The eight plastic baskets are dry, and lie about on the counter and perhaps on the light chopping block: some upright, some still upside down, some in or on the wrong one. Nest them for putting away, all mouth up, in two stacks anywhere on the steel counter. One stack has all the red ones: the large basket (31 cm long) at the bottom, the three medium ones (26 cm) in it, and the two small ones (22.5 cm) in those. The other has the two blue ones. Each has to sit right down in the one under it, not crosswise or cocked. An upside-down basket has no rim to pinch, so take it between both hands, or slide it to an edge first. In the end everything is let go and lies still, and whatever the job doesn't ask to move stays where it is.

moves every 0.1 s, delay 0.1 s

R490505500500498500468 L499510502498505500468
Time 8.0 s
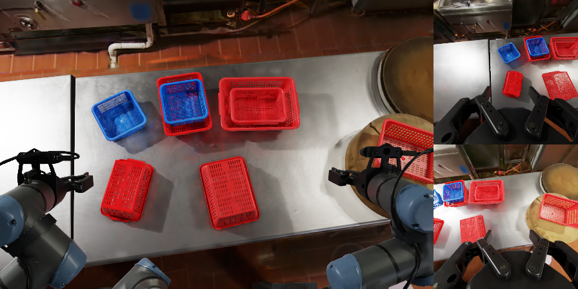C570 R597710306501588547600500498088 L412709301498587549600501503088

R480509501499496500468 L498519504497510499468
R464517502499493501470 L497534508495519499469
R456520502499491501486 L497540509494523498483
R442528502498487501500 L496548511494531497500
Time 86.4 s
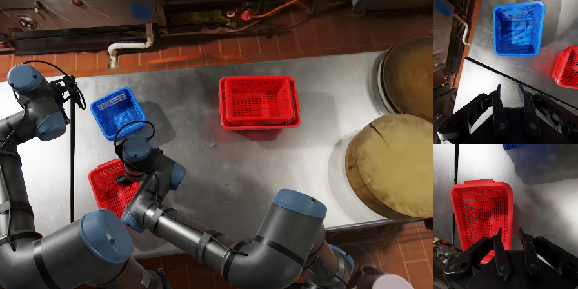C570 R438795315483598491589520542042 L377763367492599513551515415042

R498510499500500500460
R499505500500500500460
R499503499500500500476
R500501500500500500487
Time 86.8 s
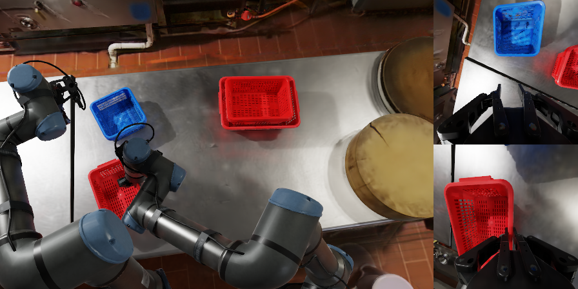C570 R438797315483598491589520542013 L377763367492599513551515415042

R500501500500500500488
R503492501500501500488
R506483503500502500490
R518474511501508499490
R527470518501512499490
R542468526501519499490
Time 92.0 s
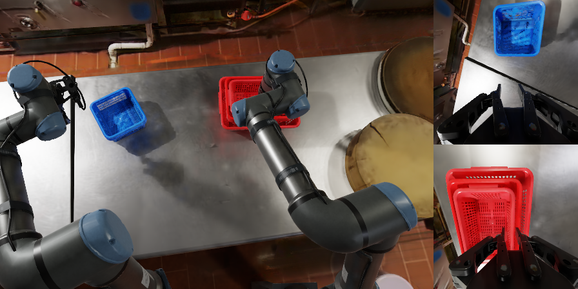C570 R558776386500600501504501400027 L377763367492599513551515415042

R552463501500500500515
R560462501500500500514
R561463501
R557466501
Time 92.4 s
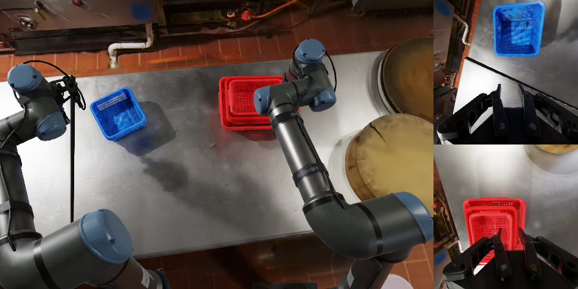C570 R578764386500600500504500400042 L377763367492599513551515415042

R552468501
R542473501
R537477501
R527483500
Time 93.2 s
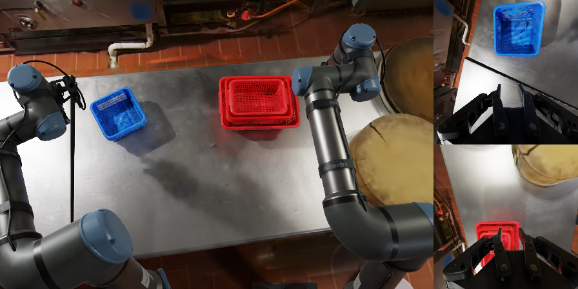C570 R600751387500600501504501400042 L377763367492599513551515415042

hold
hold
hold
hold
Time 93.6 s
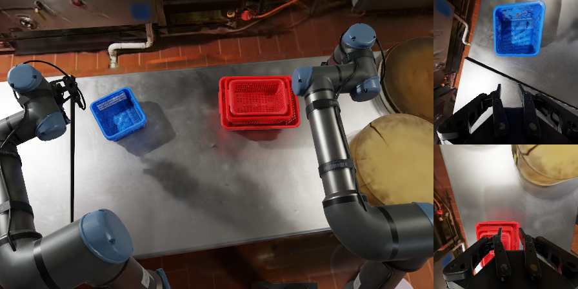C570 R600751387500600501504501400042 L377763367492599513551515415042

hold
hold
hold
hold
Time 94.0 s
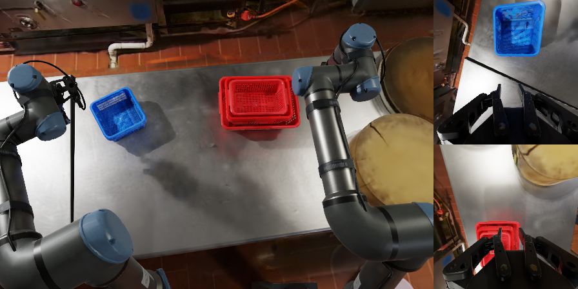C570 R600751387500600501504501400042 L377763367492599513551515415042

hold
hold
hold
hold
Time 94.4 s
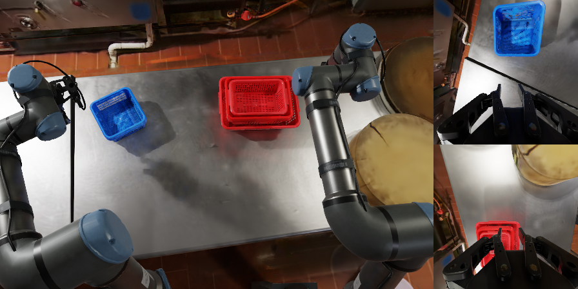C570 R600751387500600501504501400042 L377763367492599513551515415042

done
